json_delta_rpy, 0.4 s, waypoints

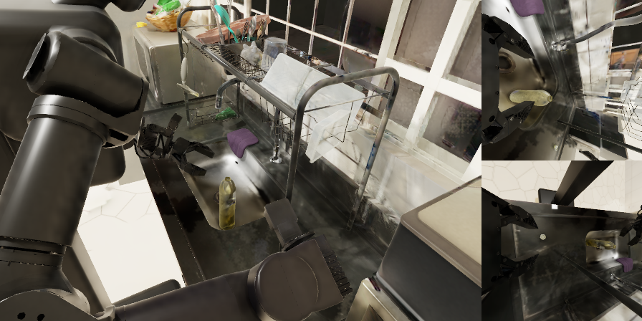R 254 -388 160, 9 44 -90, 100 -8 6, 66. L 313 151 91, 73 -55 -40, -60 -80 1, 103. Camera 16 -685 768, 35 72 -59, 90 -44 0

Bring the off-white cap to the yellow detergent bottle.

{"right": {"position": {"x": -3.1, "y": 22.0, "z": -57.4}, "rotation": {"roll": -10.2, "pitch": 3.0, "yaw": 26.0}, "grip": 0.49}, "left": {"position": {"x": -25.4, "y": -26.2, "z": -33.0}, "rotation": {"roll": -1.7, "pitch": -4.1, "yaw": -10.7}}}
